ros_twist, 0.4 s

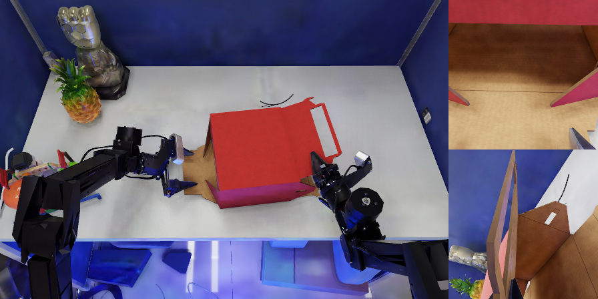R 397 -250 143, 97 25 -9, 3 -42 -91, 3. L 443 53 39, 7 -90 -42, -100 -7 0, 88. Camera 4 -4 846, 52 -4 -85, -7 -100 0

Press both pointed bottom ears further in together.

right_twist: {linear: {x: 0.000, y: -0.002, z: 0.000}, angular: {x: 0.00, y: -0.01, z: 0.00}}
right_gripper: {position: 0.000}
left_twist: {linear: {x: 0.012, y: -0.077, z: -0.003}, angular: {x: 0.00, y: 0.00, z: -0.01}}
left_gripper: {position: 0.089}
